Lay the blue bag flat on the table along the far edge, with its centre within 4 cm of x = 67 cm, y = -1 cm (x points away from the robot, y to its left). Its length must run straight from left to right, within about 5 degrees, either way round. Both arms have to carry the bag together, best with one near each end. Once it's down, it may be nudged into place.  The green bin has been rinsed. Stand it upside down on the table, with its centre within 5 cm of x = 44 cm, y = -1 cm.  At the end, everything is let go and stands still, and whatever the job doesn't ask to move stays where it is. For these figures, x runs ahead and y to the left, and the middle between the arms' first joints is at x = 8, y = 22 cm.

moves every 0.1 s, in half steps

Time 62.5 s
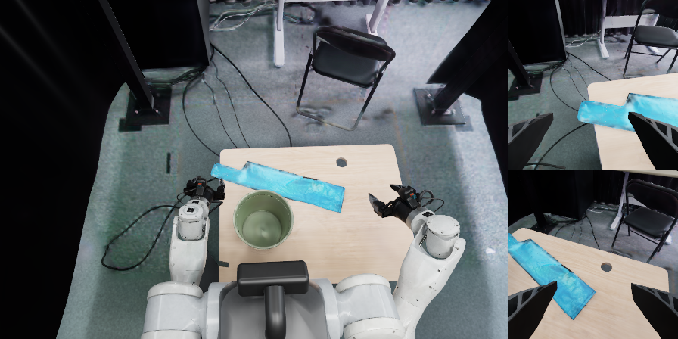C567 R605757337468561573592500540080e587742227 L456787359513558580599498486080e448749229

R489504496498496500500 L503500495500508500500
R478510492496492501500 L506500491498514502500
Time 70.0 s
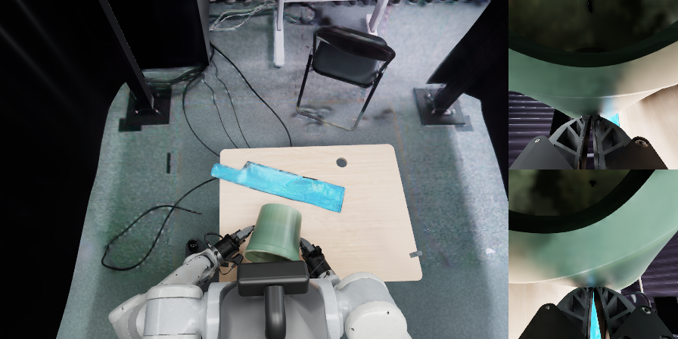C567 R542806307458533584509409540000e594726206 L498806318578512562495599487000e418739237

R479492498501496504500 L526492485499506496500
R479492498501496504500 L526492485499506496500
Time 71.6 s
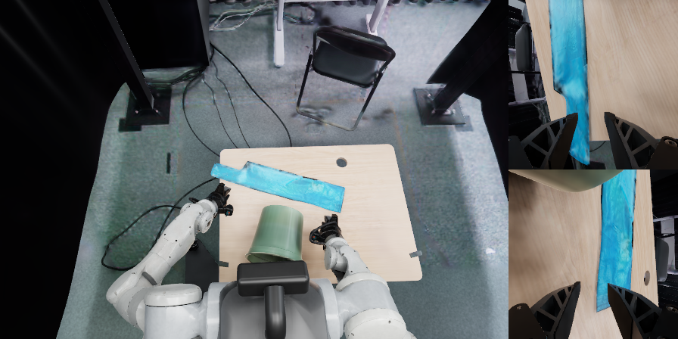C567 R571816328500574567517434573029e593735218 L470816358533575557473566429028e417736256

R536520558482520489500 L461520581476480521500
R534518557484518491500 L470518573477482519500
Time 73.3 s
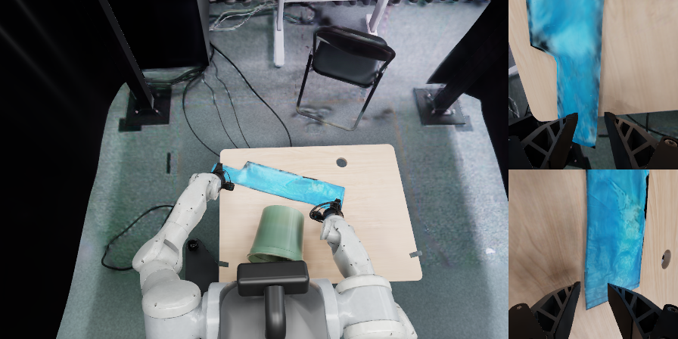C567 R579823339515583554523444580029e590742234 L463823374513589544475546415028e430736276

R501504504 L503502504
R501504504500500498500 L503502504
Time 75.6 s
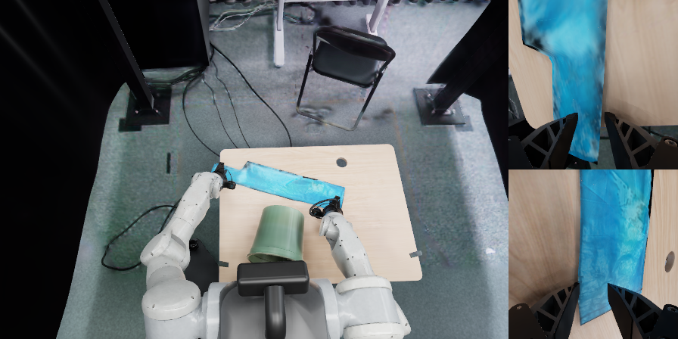C567 R580827343516582554523443579029e588744238 L464827377513589544475546415028e435736279

R500506498500500500471 L500506500500500500471
R500506498500500500486 L502504500500500500486
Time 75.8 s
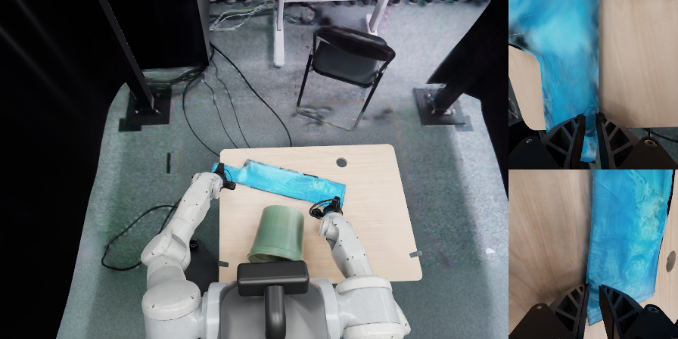C567 R580828343516582554523443579009e587744238 L464828377513589544475546415009e436736279

R500504500500500500492 L500500502500500500492
R500490502500500500492 L503488504500500500492
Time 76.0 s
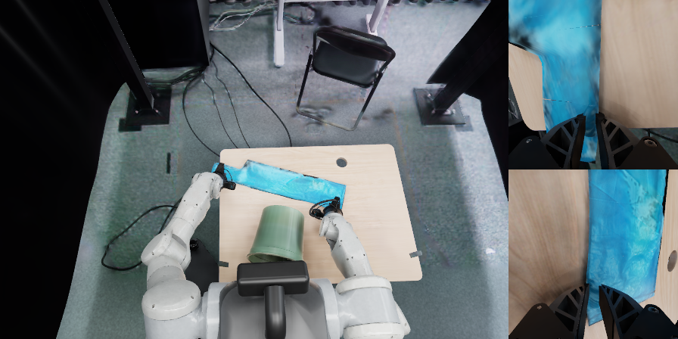C567 R580828343516583554523444579009e587744238 L464828377512589544475546415009e435736279

R503476504500500500493 L507474505500500500492
R515460513 L521460512
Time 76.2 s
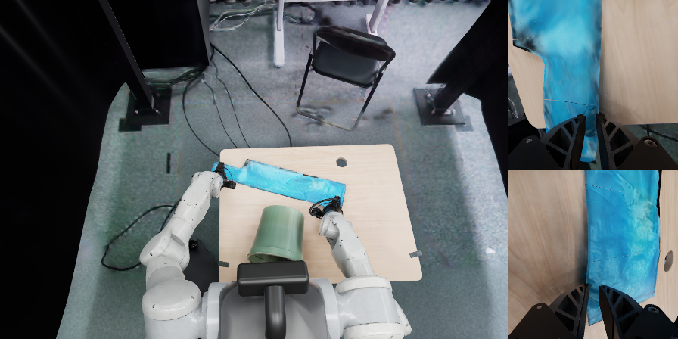C567 R580825343516583554523444579009e589744238 L464826377512589544475545414009e435736279

R528454519 L534452518
R523468516 L525466515
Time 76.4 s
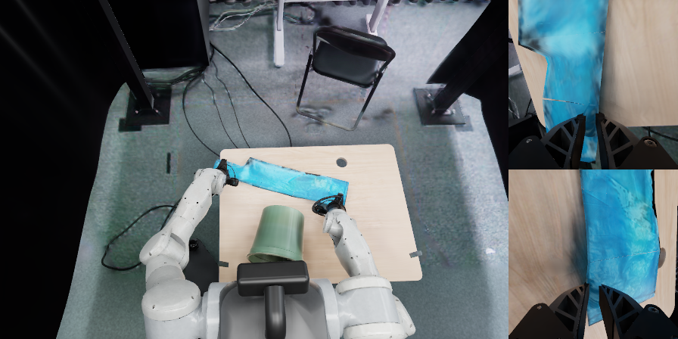C567 R582821345516583554523444579009e590743238 L467822378512589544475546415009e435735280

R512486510 L512486508
R505496503
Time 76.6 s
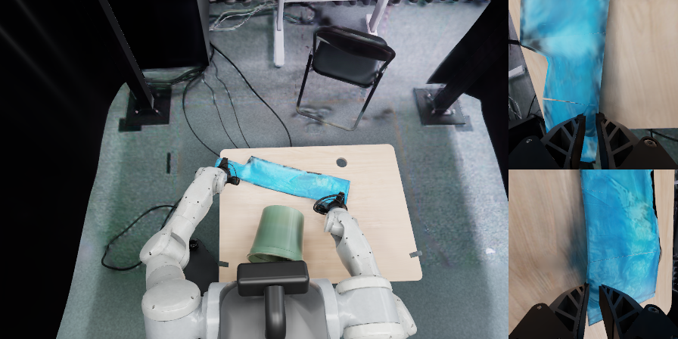C567 R583821345516583554523444579009e591743238 L468821379513589544475546415009e435735280

R503496504
R503498504
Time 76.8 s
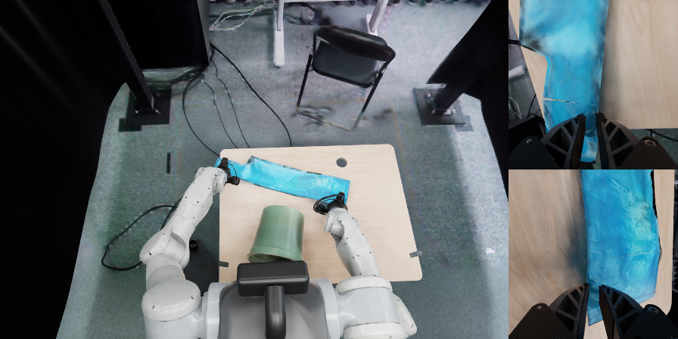C567 R583821345516583554523444579009e591743238 L468821379513589544475546415009e435735280

R503498504
R502498502
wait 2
R502486502 L502486500
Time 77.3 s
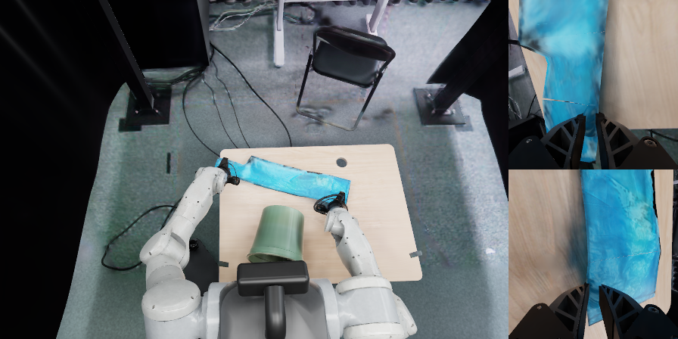C567 R583820346516583554523443579009e591742238 L468820379513589544475546415009e434735280

R505472503500498502493 L504474499502498500492
R519452513500494502493 L516454499504496499492
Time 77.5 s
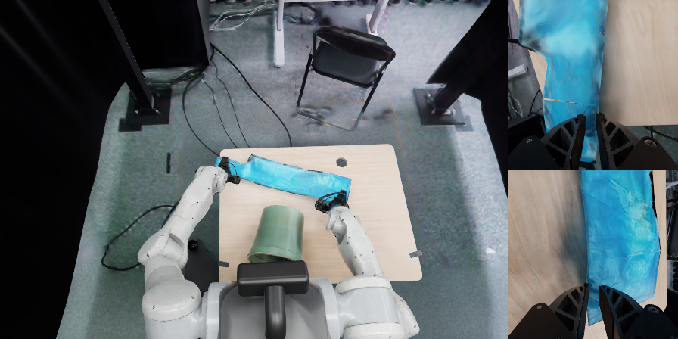C567 R584816346515583554523444579009e593741239 L468817379512589545476546415009e433735280

R531442521498490500492 L526444497502492498492
R550450545499486496493 L541450502502490498492
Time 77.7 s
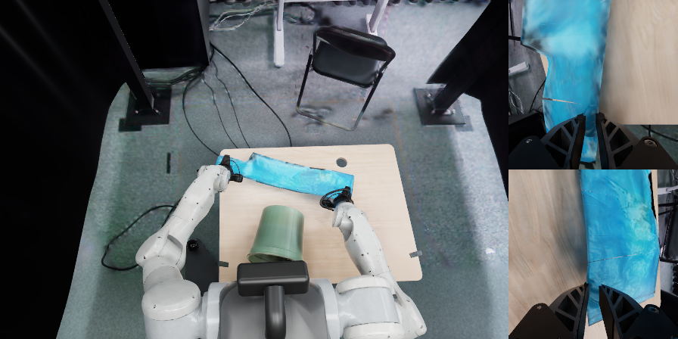C567 R587811349512583554520445581009e597739240 L471811378510588546480547414009e433735279

R564464567501484494493 L547464503502486500492
R574478577500486488493 L560478503502486500492
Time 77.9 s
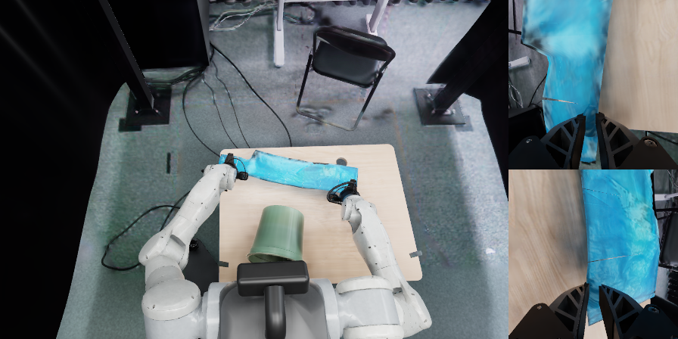C567 R594809355511583554513445582009e600737245 L476808379508588546485547413009e435736280

R575484581499486484493 L564488502502486498492
R569494580500484482493 L562502502500484498492
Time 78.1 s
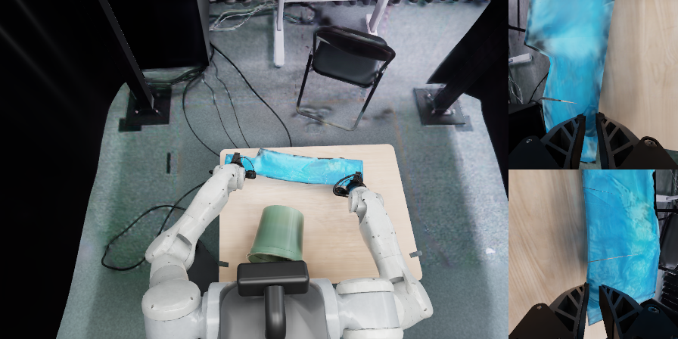C567 R599808361512583554507445583009e601736250 L481807379506588547489548413009e438736281

R569500582500482482493 L560512503500484500492
R562520579499484486493 L560530503500486500492
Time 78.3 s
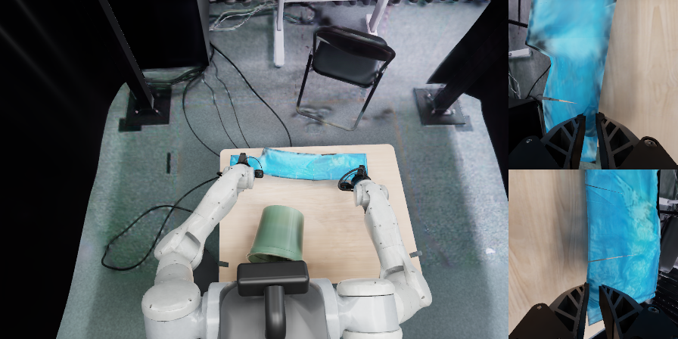C567 R608810370514582555496445583009e601735259 L488809379503588548496548412009e446737282

R562528579502486489493 L557544501500486500492
R541540561501490496492 L540556498498488500492
